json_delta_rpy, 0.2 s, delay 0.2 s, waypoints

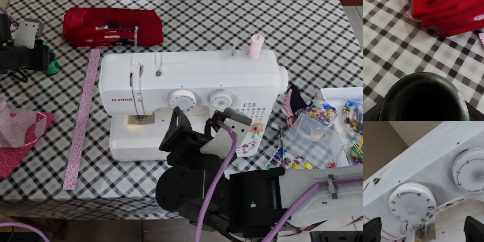R 191 -22 252, 98 13 -15, 3 -82 -57, 68. L 523 398 68, 71 -16 -68, -21 -98 0, 43. Camera -86 4 712, 51 -1 -86, 0 -100 1

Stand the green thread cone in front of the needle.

{"right": {"position": {"x": -19.0, "y": -29.6, "z": -0.6}, "rotation": {"roll": -18.7, "pitch": -2.1, "yaw": 7.2}, "grip": 0.77}, "left": {"position": {"x": -31.0, "y": -13.8, "z": 49.2}, "rotation": {"roll": -0.2, "pitch": -0.1, "yaw": 0.0}, "grip": 0.34}}
